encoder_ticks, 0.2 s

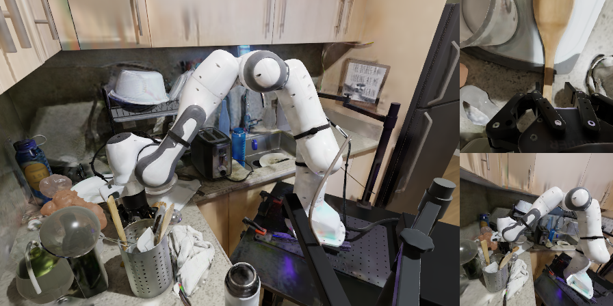R joints 23 27 14 -113 -8 138 -68, 485 362 204, -2 -1 -100, -95 -32 2, 48. Camera -67 775 818, 40 -79 -46, -89 -45 0
2312,2354,2205,757,1957,3615,1272,48

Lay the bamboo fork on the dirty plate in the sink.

2322,2383,2197,749,1943,3665,1286,49
